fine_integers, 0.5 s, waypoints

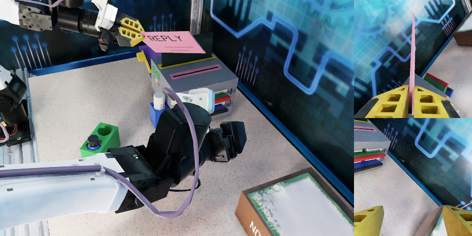R 427 -165 241, 83 48 -28, 56 -68 48, 62. L 361 128 319, 84 -52 -15, -49 -62 -61, 2. Camera 160 -514 658, 32 67 -67, 91 -41 3
42739,-16535,24097,-21788,-12505,-18812,6166,36103,12786,31899,-19084,13314,-20003,222

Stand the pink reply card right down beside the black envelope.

47880,-25759,20056,-25227,1677,-12245,8261,47236,16251,27299,-26157,319,-17791,47
